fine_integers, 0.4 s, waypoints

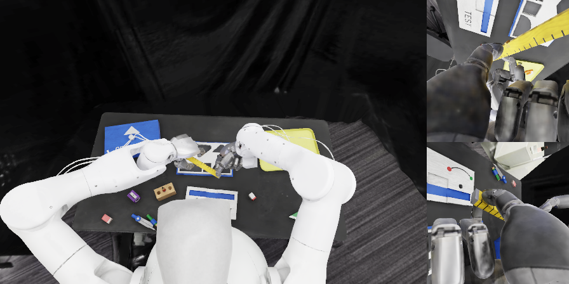R 395 -45 190, -73 47 -49, -53 5 84, 9, tips -40 -88 193, -39 -102 193, -22 -77 99, -3 -78 93, 16 -85 82. L 432 39 251, 6 -13 -99, 81 -57 13, 34, tips -50 71 198, -50 112 197, -28 75 100, -8 77 94, 9 86 86. Camera 78 -28 1154, 43 -1 -90, -1 -100 0
39494,-4492,19016,14277,-19701,-13201,891,-3968,-8773,19343,-3945,-10201,19344,-2232,-7714,9864,-269,-7808,9299,1592,-8500,8246,43198,3921,25086,26575,13785,-131,3377,-4954,7109,19796,-4969,11244,19680,-2758,7488,9992,-785,7687,9406,939,8593,8617

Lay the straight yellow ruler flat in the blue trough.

39643,-3928,18637,14099,-19298,-13994,0,-3999,-8711,19382,-3940,-10187,19337,-2234,-7718,9860,-269,-7809,9297,1592,-8500,8246,42953,3732,24700,26332,13252,171,3637,-4946,7126,19791,-4960,11220,19674,-2758,7488,9991,-778,7676,9419,935,8599,8612
